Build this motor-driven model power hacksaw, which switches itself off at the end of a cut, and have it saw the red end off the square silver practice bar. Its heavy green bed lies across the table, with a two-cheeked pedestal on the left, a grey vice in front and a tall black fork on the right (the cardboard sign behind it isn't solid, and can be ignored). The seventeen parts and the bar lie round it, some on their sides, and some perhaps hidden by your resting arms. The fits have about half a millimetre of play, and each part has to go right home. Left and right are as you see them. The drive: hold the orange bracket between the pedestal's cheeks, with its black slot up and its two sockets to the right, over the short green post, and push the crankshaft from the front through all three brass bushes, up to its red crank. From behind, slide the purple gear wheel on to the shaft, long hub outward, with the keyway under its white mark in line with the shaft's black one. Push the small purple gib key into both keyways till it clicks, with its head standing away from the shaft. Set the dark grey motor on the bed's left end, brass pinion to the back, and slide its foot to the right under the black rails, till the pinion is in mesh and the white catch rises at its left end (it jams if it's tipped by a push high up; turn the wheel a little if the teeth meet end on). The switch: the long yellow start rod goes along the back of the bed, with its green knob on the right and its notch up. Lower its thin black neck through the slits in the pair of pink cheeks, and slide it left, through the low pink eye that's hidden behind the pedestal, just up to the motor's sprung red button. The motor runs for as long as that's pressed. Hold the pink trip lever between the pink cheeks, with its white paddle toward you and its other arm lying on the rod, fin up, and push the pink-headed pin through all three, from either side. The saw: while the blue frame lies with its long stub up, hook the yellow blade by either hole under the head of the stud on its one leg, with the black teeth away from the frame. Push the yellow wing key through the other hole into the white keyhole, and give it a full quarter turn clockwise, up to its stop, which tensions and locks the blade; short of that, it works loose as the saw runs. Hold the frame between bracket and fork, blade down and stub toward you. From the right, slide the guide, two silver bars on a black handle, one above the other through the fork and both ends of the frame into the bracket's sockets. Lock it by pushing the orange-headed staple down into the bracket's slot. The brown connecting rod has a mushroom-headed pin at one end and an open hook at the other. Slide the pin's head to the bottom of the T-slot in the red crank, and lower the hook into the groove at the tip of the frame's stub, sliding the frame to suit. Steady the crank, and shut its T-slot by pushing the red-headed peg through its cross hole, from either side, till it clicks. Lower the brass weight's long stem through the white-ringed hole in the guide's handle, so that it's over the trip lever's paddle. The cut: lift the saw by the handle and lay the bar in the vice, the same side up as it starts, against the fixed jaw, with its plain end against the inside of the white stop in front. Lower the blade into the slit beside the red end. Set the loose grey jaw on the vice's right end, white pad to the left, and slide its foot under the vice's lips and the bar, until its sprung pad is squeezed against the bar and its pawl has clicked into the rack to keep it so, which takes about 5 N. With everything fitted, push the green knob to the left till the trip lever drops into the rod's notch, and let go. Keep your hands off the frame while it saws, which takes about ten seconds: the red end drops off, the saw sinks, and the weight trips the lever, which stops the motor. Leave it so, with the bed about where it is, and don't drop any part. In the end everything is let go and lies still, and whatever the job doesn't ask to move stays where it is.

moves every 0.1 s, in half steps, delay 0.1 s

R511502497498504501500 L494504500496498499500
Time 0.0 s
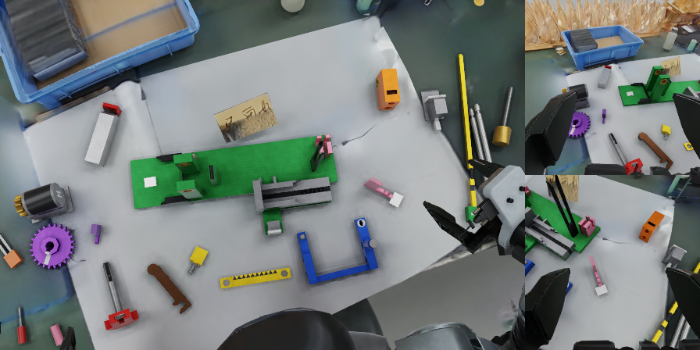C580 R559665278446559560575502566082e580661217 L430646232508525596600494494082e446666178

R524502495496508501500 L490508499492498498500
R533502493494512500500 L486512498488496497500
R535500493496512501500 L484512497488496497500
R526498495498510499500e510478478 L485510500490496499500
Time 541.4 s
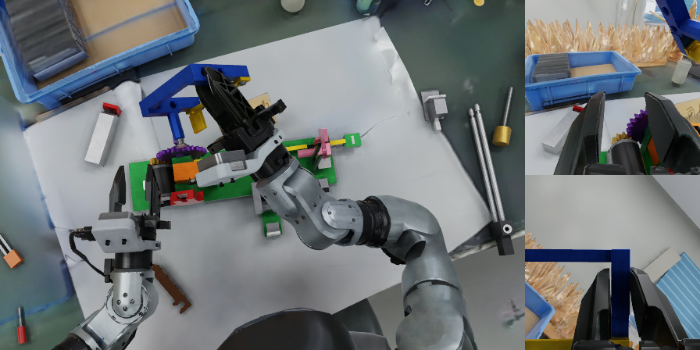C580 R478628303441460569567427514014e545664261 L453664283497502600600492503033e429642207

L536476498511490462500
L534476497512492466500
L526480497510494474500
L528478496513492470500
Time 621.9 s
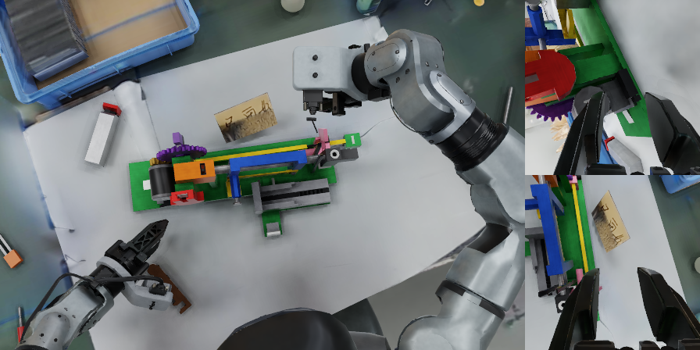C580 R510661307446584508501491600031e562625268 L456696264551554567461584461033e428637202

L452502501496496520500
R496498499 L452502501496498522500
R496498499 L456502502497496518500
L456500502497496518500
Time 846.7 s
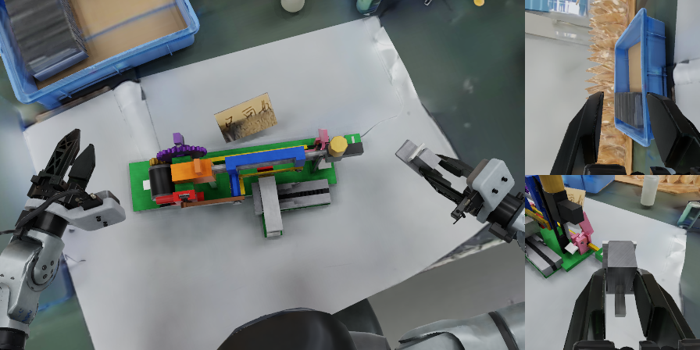C580 R555678287427534559563501577020e585625241 L435661292523526594511595471036e429630207

R480504482500480500490
R478506481498480499490
R476506481499476498490
R473506478499474498490
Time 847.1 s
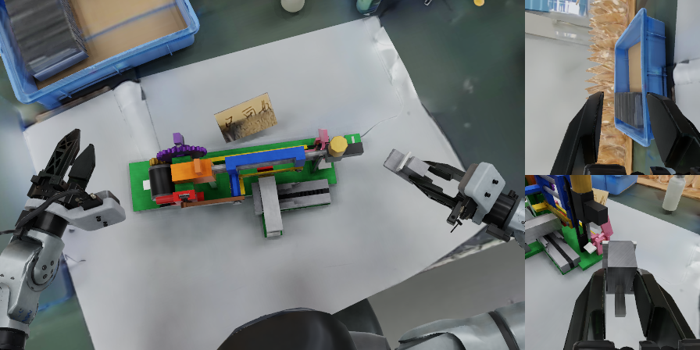C580 R551678284420534549552501585020e585626241 L435661292523526594511595471036e429630207

R480506482499478498490
R480508482500480500490
R476508483500478500490
R472510482501474498490
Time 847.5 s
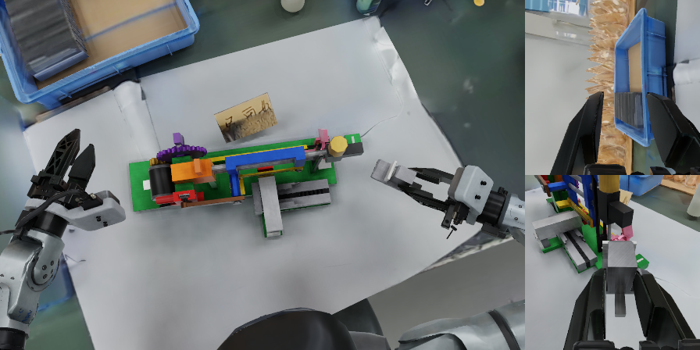C580 R546679281414534538540501592020e585628242 L435661292523526594511595471036e429630207

R478508483499478498490
R480510484499480498490
R475510485498478499490
R471512485500476500490
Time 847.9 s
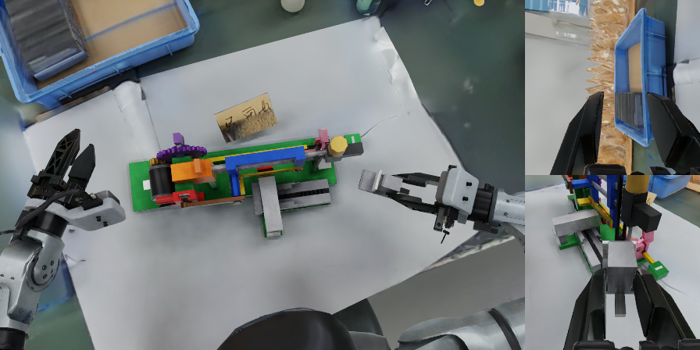C580 R541681278409534523525500597020e585630243 L435661292523526594511595471036e429630207

R477510487499478498490
R476512489499480498490
R474512490499480498490
R472514490500478500490
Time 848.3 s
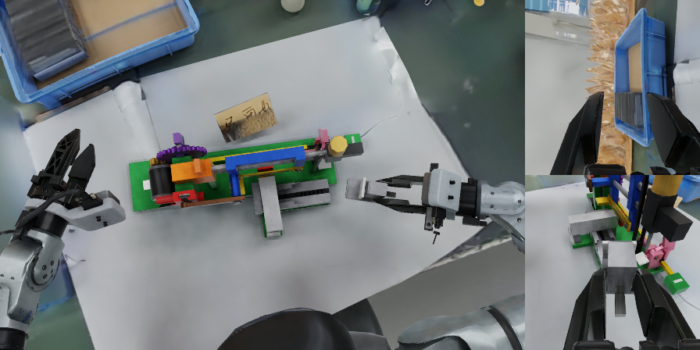C580 R536683276407534511512501599020e584633244 L435661292523526594511595471036e429630207

R474514490500478500490
R483510493500486500490
R484510497501488498490
R481510501501486498490
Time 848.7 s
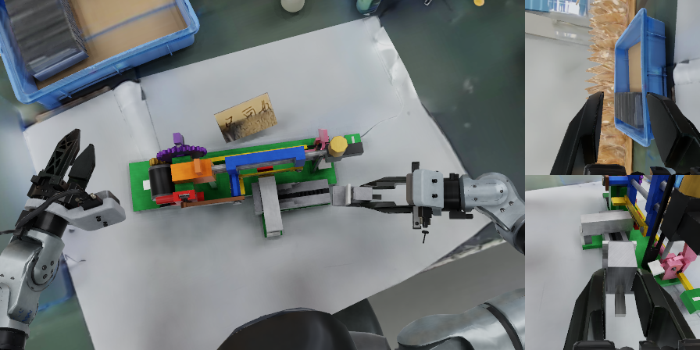C580 R532685275406535502502501600020e584637246 L435661292523526594511595471036e429630207

R477512502500484500490
R479512500500486500490e494526505
R481512501500488500490
R482508503500490500490
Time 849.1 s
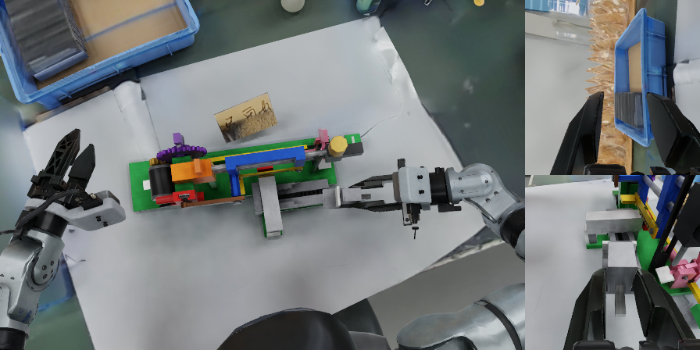C580 R529687275406535494494501600020e582640247 L435661292523526594511595471036e429630207

R488504505501492498490
R490504505
R490504507
R488504507501496502490
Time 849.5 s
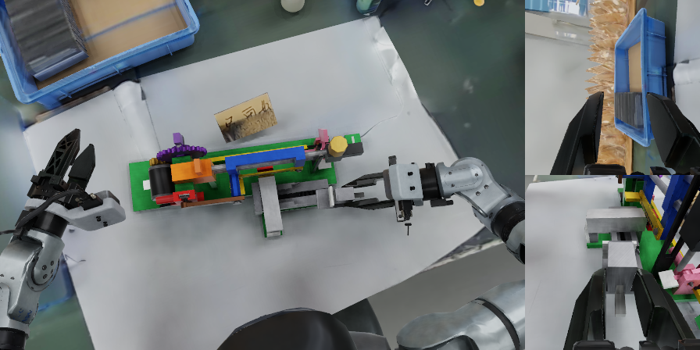C580 R526689275407536490489501599020e581643248 L435661292523526594511595471036e429630207

R490504507
R491502508
R491502508
R492500506499498502490
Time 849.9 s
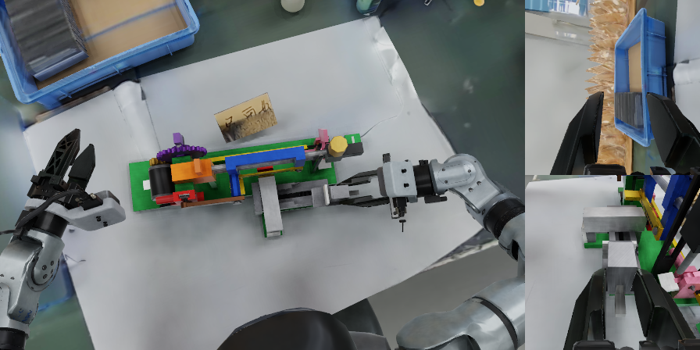C580 R525690276407536488488501599020e580645249 L435661292523526594511595471036e429630207

R492502506
R492500506501496502490
R492500506
R492500506
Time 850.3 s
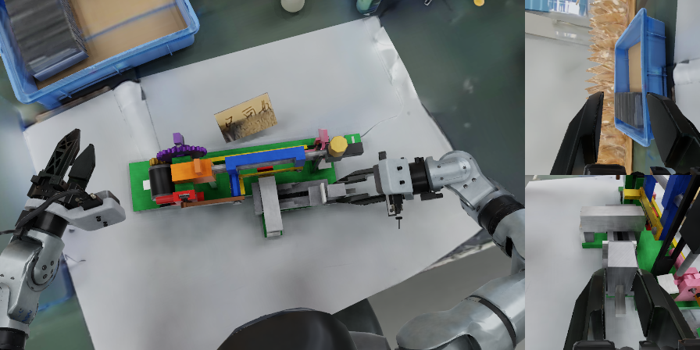C580 R524691277407535487486501599020e579646250 L435661292523526594511595471036e429630207

R492500506
R490500505500498500490
R490500505
R491502504499496502490
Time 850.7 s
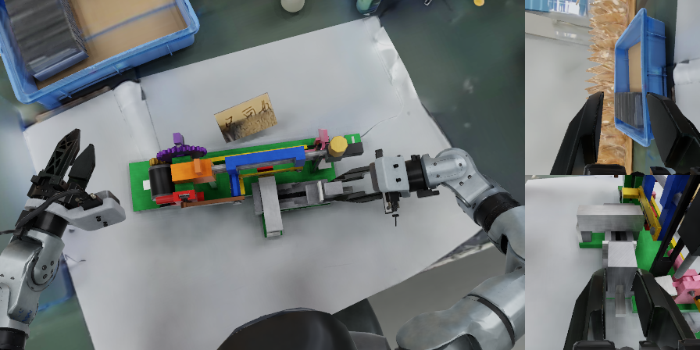C580 R523692278408536486486501599020e578648251 L435661292523526594511595471036e429630207

R493502502
R495500503
R497496503
R496496501
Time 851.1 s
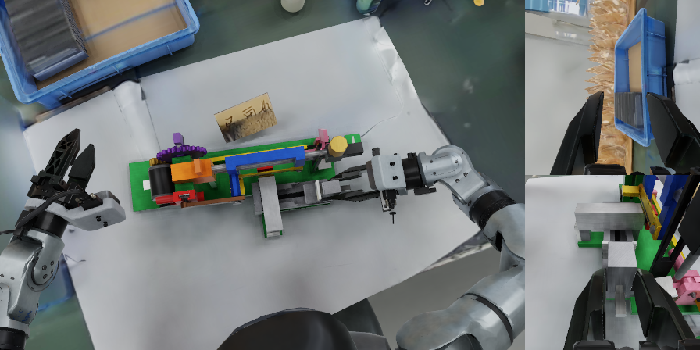C580 R522693278408536485485502599020e577649252 L435661292523526594511595471036e429630207

R496494501
R496494501
R496494501
R496494501
R496494501
R496494501
R496494501
R496496501
R496496501
R498496501
R498496501
R498494501
R498494501
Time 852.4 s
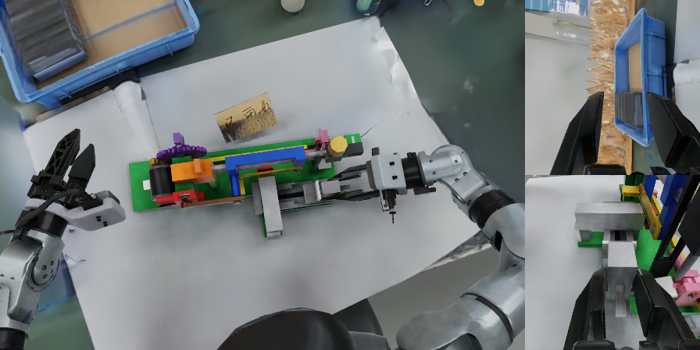C580 R522693278408536485484502599020e577649252 L435661292523526594511595471036e429630207

R496494501
R498494501
R498496501
R498496501
R498496501
R498496501
R498494501
R498494501
R498496501
R496498501
R493500502
R493502502
R493504502
R496504501503500503490
R493504502
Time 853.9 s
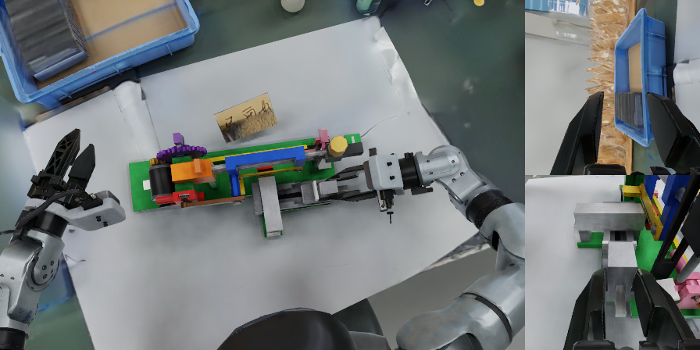C580 R521693278408535484484502599020e576650252 L435661292523526594511595471036e429630207

R493504502
R494504500
R496500501
hold
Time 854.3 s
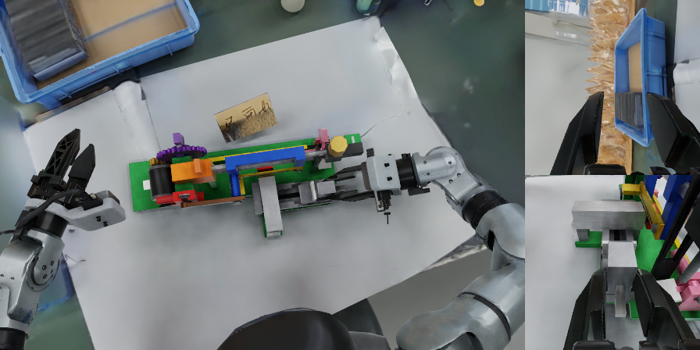C580 R520694278407535485484501599020e576651252 L435661292523526594511595471036e429630207

hold
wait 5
R499500502
R499500502502502501490
hold
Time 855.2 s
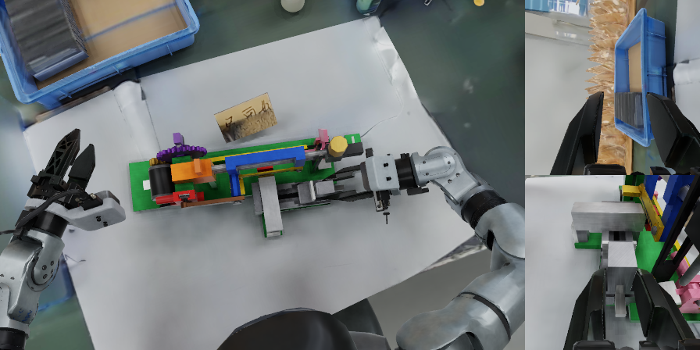C580 R520694278407534485484500599020e576651252 L435661292523526594511595471036e429630207

hold
R504502499
R504502499
R504502499
R504502499
R504502499
R504502499
R504502499
hold
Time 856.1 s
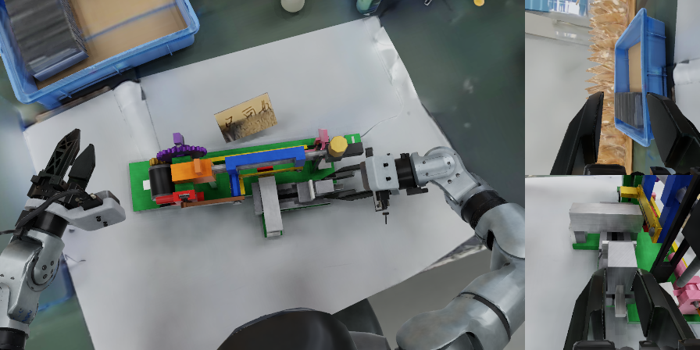C580 R520694279407534486485499599020e576651252 L435661292523526594511595471036e429630207

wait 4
R500502500
R498504499
R498506499
R496508499
R497510497
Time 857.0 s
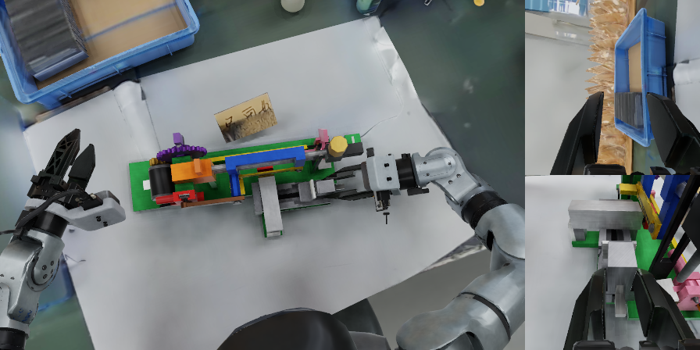C580 R520695279407534487485499599020e575651252 L435661292523526594511595471036e429630207

R499510498
R499508498
R499504498
R499504498
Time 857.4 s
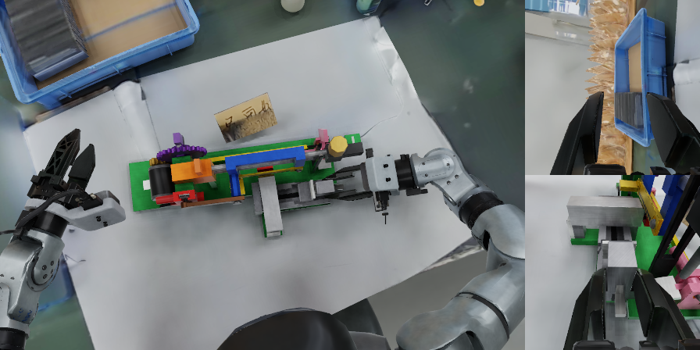C580 R520696279407534487485498599020e575653252 L435661292523526594511595471036e429630207

R499504498
R499502498
R499504498
R497504497
R499504498
R499504498
R499502498
R499504498
R499504498
R499504498
R499504498
R499504498
R499502498
hold
R499502498
hold
R501504498
hold
R498500499500500500514
R498498499500500500511
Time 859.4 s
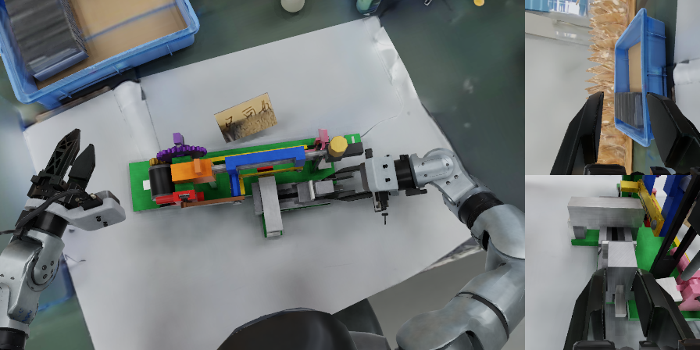C580 R520696279407534486485499599020e575653252 L435661292523526594511595471036e429630207

R498498499500500500508
hold
hold
hold
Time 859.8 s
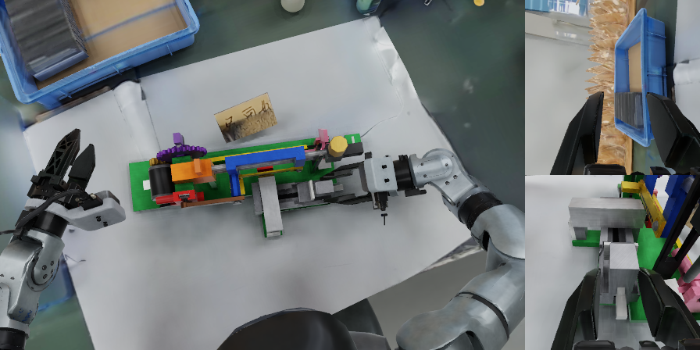C580 R519696279407534486485499599029e575653252 L435661292523526594511595471036e429630207

R508498502
R512496501
R514494502
R513492506
R511492505
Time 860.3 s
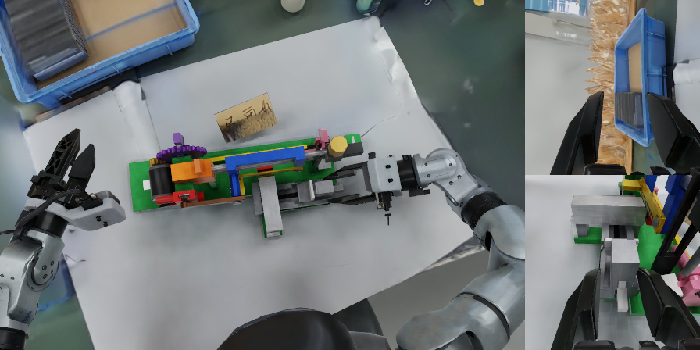C580 R521696278407534486484499599029e575652252 L435661292523526594511595471036e429630207

R511494505
R509494505
R509494505
R511494505
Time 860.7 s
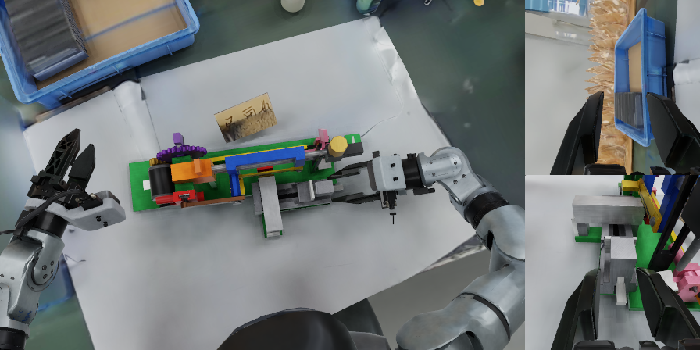C580 R523695279407534486484499599029e576652252 L435661292523526594511595471036e429630207

R511494505
R511494505
R510494503
R509494505
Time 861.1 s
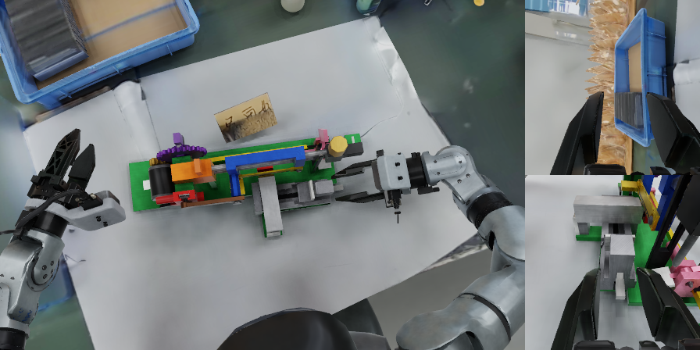C580 R524694279407534486484499599029e576652251 L435661292523526594511595471036e429630207

R509494505
R511494505
R512494503
R509496505
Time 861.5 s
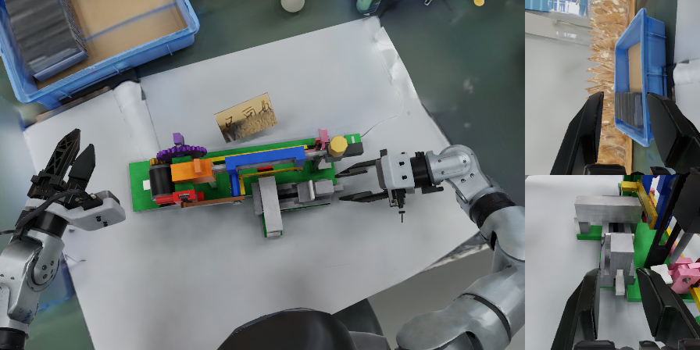C580 R526694279407534485484499599029e576651251 L435661292523526594511595471036e429630207

R505496504
R503496503
R501496502
R501498502
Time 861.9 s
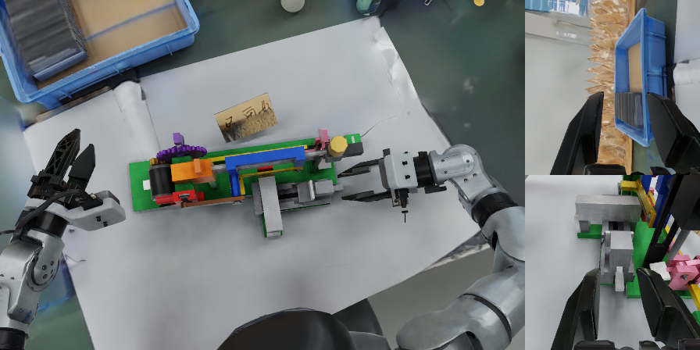C580 R526694279407534486484499599029e576651251 L435661292523526594511595471036e429630207

R501498502
R501498504
hold
hold
R499496502
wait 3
R501498502500510500470
R501500502500518500470
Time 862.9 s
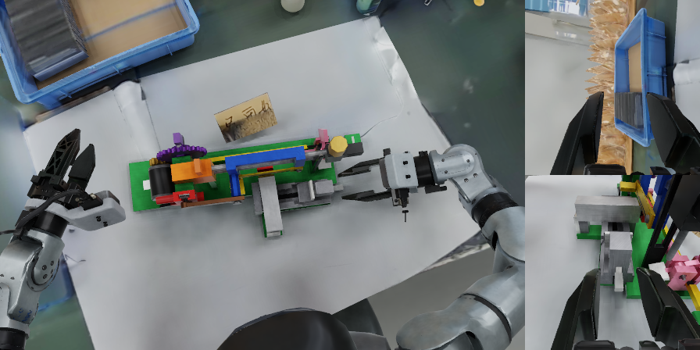C580 R527693280407534487485499599023e577651251 L435661292523526594511595471036e429630207

R499500504499524498485
R498504501497526495500
R498504499496530493500
R499506498496532493500
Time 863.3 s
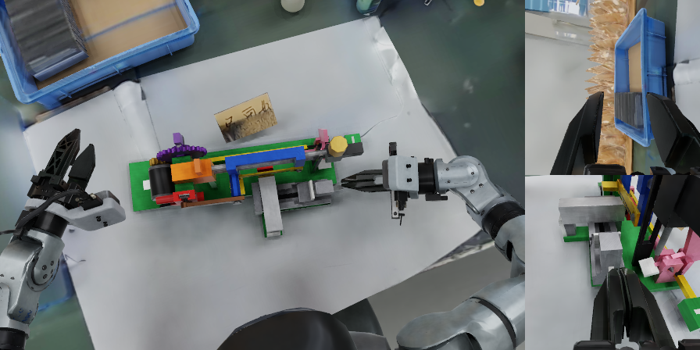C580 R527693281406535502502499600000e580647248 L435661292523526594511595471036e429630207

R497506497498530493500
R497506497497530495500
R497504497497526495500
R497504497497524495500
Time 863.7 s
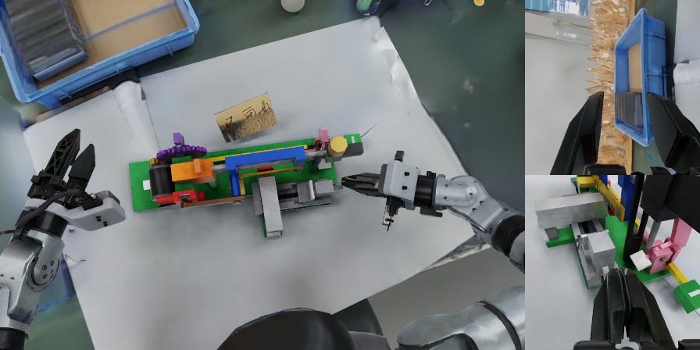C580 R527693282410539520522500598000e583642246 L435661292523526594511595471036e429630207

R497506495497514495500
R500506494497504497500
R502508492
R502506494
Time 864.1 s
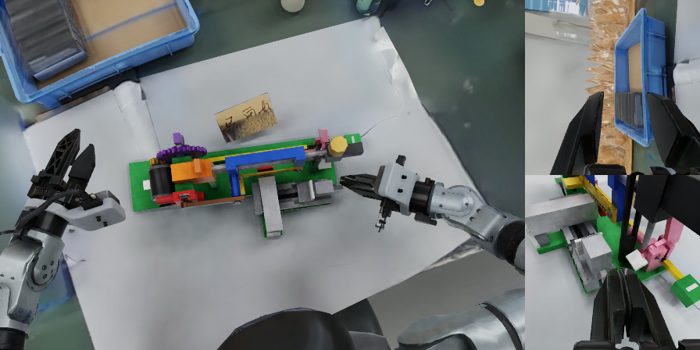C580 R527693282413540528530500595000e584640245 L435661292523526594511595471036e429630207

R502506494
R502506494
R502506494
R502506494
R502506494
R502506494
R502504494
R501504496
R499502496
R499502496
R499502496
R501502496
R501502496
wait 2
R496502499
R494502498
R492502498
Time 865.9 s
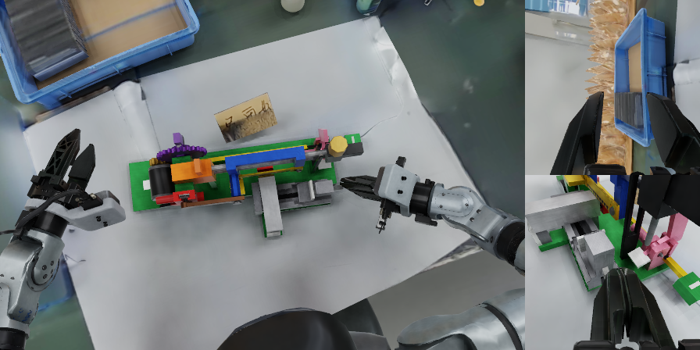C580 R527693282413541527530501596000e584640245 L435661292523526594511595471036e429630207

R490500499
R488498499
R486498498
R486498498
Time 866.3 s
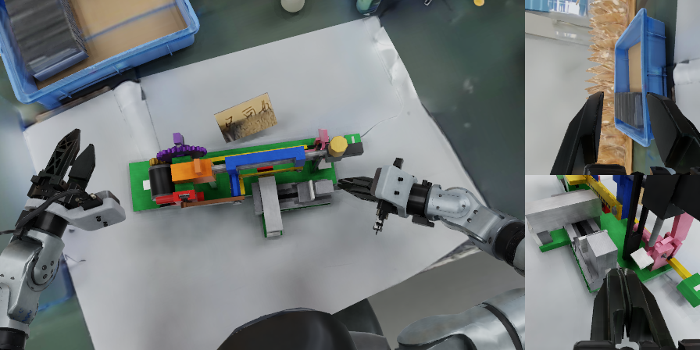C580 R526694281413541527530501595000e583640245 L435661292523526594511595471036e429630207

R487498501
R488500499
R488500499
R486498498
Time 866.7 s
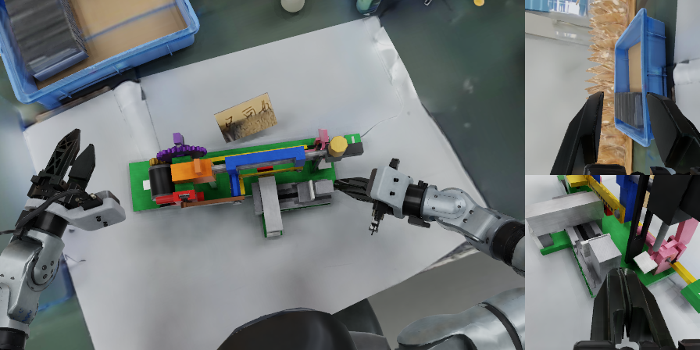C580 R524694281413541527530501595000e583640245 L435661292523526594511595471036e429630207

R485498500
R486498498
R486498498
R486498498
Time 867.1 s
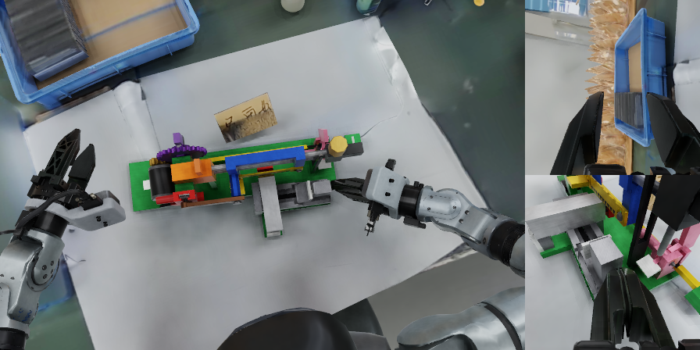C580 R523694281413542527530501595000e583640246 L435661292523526594511595471036e429630207

R486498498
R486498498
R486498498
R486498498
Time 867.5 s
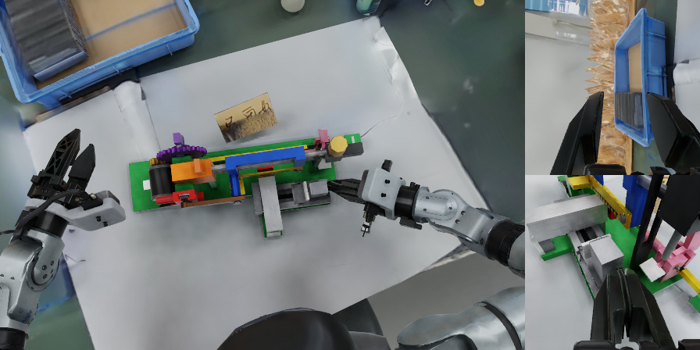C580 R521694281413542527530501595000e583641246 L435661292523526594511595471036e429630207

R486498498
R488496499
R488496499
R486496498
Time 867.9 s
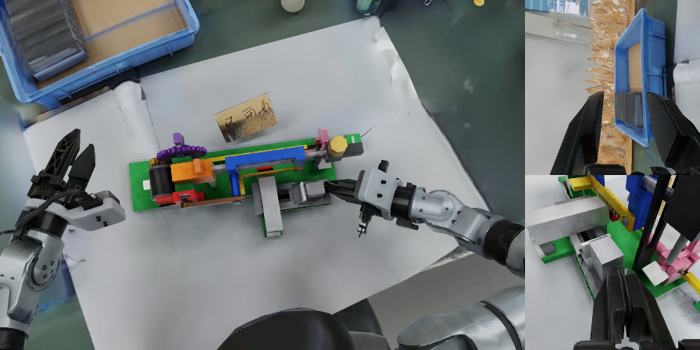C580 R520694280413542527530501595000e583641246 L435661292523526594511595471036e429630207

R486496498
R484498497
R484498497
R484496497
